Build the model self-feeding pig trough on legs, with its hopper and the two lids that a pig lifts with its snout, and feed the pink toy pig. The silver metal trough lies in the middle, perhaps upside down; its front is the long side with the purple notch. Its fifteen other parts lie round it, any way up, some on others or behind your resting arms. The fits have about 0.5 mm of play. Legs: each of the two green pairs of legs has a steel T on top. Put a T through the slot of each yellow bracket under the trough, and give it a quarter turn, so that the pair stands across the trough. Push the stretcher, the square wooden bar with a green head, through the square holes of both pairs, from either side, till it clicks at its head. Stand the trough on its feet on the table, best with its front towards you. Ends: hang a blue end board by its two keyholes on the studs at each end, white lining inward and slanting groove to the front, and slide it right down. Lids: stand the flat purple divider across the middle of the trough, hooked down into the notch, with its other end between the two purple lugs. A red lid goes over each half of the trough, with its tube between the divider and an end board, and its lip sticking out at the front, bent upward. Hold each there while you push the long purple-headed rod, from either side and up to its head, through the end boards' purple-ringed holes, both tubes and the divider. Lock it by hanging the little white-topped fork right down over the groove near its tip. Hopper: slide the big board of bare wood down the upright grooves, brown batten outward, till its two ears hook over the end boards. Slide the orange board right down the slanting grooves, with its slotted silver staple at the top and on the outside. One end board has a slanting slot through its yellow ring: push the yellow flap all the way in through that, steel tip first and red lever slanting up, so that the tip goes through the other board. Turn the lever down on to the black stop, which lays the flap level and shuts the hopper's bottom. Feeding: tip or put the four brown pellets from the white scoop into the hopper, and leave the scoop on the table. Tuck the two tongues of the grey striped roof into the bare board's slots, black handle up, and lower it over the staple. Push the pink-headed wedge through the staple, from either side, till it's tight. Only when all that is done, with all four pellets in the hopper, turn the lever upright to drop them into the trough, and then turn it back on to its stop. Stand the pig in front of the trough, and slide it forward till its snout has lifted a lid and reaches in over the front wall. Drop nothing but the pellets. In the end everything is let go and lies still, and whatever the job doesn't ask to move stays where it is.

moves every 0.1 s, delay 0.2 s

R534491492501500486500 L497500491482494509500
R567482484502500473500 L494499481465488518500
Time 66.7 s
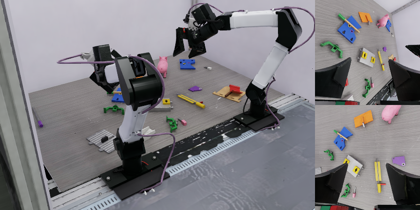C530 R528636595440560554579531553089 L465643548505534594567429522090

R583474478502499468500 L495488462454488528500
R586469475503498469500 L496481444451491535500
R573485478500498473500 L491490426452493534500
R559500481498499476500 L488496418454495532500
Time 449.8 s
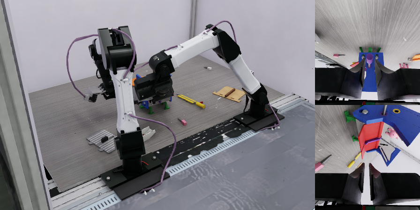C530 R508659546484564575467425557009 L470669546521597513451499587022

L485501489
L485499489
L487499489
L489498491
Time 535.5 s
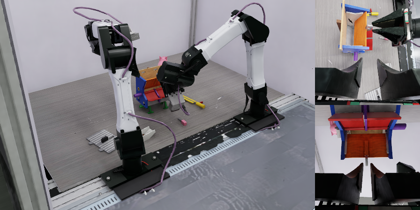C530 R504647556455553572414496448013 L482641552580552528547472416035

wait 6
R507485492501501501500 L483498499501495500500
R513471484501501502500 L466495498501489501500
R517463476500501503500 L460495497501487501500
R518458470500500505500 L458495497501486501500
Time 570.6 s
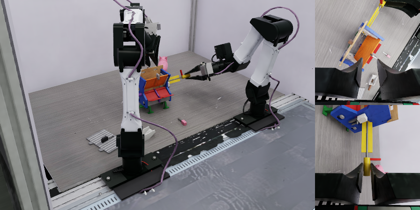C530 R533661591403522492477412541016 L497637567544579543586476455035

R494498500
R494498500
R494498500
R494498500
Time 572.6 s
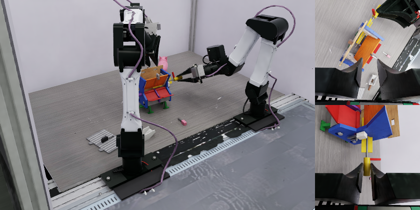C530 R524661585403522493477412541016 L497637567544579543586476455035

R488488504503501503490
R488489504502502503490
R488489504502502503490
R488489504502502503490
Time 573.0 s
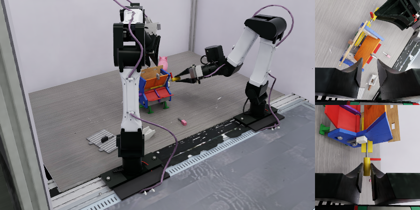C530 R522661584403522492477412541016 L497637567544579543586476455035

R490490503502501502490
R492492502
R493494500501501501490
R494496499
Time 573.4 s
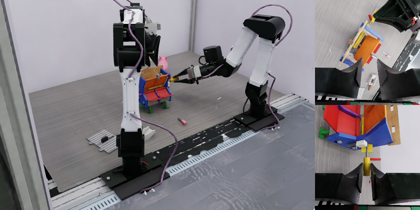C530 R520661583403522493477412541016 L497637567544579543586476455035

R495498497500500500490
R495499498
R496499499
R497499499
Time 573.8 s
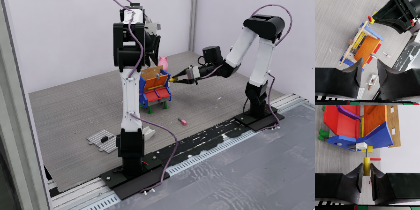C530 R519661582403522494477412541016 L497637567544579543586476455035

R498499499
R498499499
R498499499
R498499500
R498499500
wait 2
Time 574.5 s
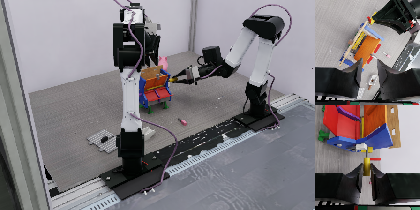C530 R518661582403522493477412541016 L497637567544579543586476455035

hold
hold
R498498500
R496498500
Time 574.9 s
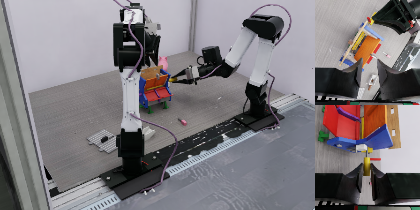C530 R518661582403522493477412541016 L497637567544579543586476455035

R494498499
R493498498
R493498498
R493499498
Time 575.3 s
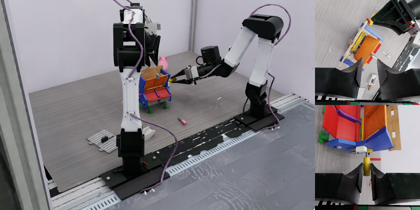C530 R517661581403523492476412541016 L497637567544579543586476455035

R493499498
R493499498
R493499497
R493500495
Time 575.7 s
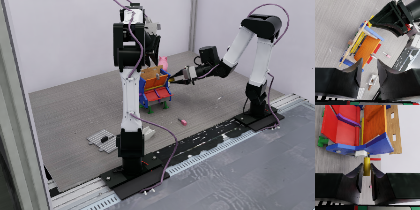C530 R515661580403523492476412542016 L497637567544579543586476455035

R495500496
R497500498
hold
hold
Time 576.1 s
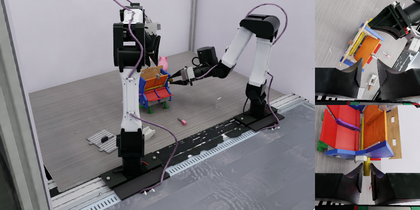C530 R513661579403523492476412542016 L497637567544579543586476455035

hold
hold
hold
R503503499491499494490
R506507498482499488490
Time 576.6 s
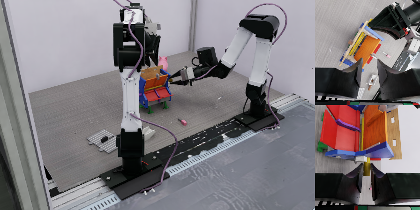C530 R513661579403523492476412542016 L497637567544579543586476455035

R506506497476498484490
R508505495473498483490
R508507493472498482490
R509509493471498481490
